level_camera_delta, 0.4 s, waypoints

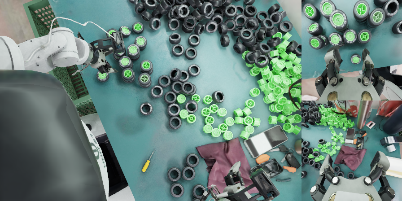R 299 794 -81, 69 58 44, 55 -1 -83, 120. L -147 945 338, 48 87 12, 26 -1 -97, 64. Camera 1029, 0 98 20, 100 0 0

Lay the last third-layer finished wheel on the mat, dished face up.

L580483559501500499501
